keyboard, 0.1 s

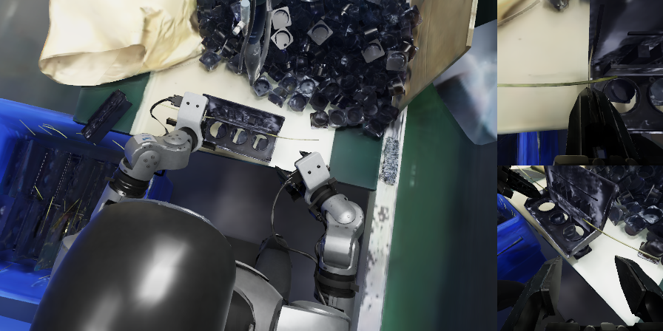R 85 655 158, -47 50 73, 84 1 54, 56. L -110 694 259, 19 77 61, 95 0 -30, 2. Camera 757, -1 97 23, 100 1 0

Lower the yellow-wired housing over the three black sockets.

L> d3 f1 e1 x2
